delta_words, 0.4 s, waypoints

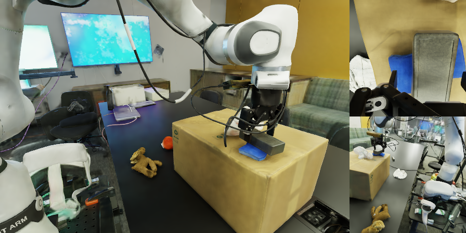R 248 255 469, -1 100 0, 92 1 39, 89. Camera 560, -1 35 94, 100 4 0

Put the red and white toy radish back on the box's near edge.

R left 1 up 28 away 4 tipaway 0 open 1
